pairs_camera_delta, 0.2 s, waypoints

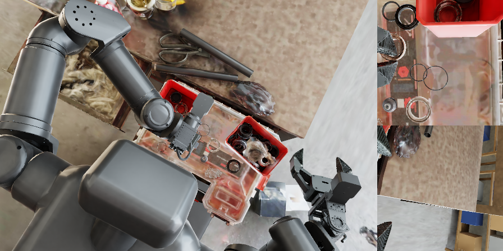R 365 67 878, 21 -70 69, 97 24 -5, 95. L -14 55 1034, -1 15 99, 86 51 -7, 9. Camera 1061, 0 -14 -99

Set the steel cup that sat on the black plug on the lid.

L: position x=+2 y=+0 z=+0 rotation rx=+0.4 ry=+0.1 rz=+0.0 grip=+13
